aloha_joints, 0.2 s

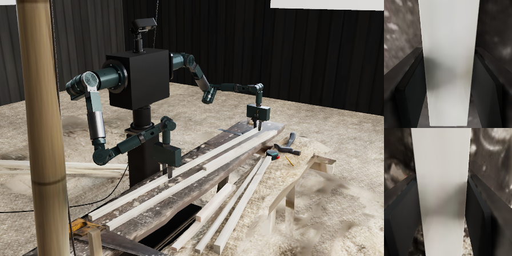R joints -65 74 40 -109 31 111 -27, 303 -169 16, 1 0 -100, 99 -10 1, 26. L joints -89 -48 85 -95 -42 96 96, 390 705 14, 1 0 -100, -100 10 -1, 26. Camera 1331 -1483 870, -52 78 -34, 83 56 0
[-1.562, -0.833, 1.478, -1.653, -0.739, 1.676, 1.683, 0.33, -1.135, 1.286, 0.700, -1.904, 0.542, 1.932, -0.478, 0.33]

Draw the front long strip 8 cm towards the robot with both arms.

[-1.560, -0.833, 1.478, -1.655, -0.739, 1.676, 1.682, 0.00, -1.134, 1.285, 0.699, -1.905, 0.543, 1.931, -0.477, 0.00]
